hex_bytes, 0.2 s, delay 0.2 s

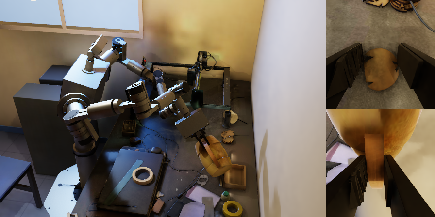R 202 1047 1229, 53 79 -31, 85 -48 23, 19. L 242 1247 1531, 63 77 12, 19 0 -98, 49. Camera 1265, 0 56 83, 100 0 0

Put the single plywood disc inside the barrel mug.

800800800800800800FFF83B7F37AE80080080059C
